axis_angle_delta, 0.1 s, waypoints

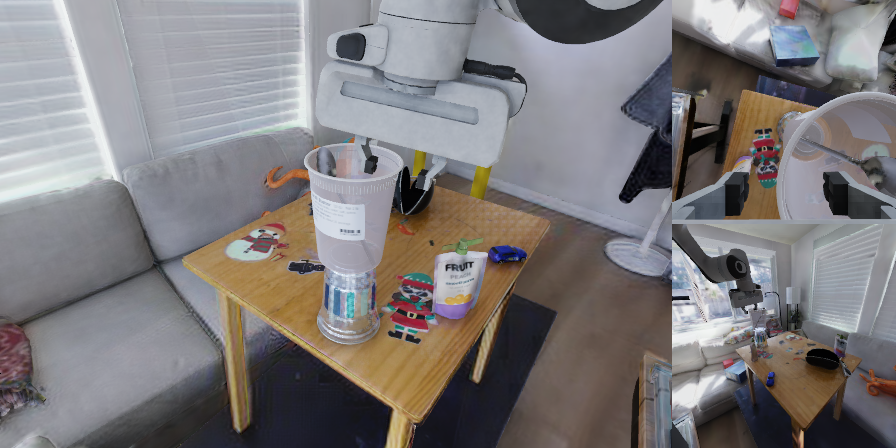R 508 216 257, 9 1 -100, 98 16 9, 53. Camera 332 592 431, 49 -71 -52, -82 -57 1

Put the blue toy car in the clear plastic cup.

position: -1.4 -2.4 2.4; rotation: 0.86 -0.17 -0.48 5.7; gripper: 5.4
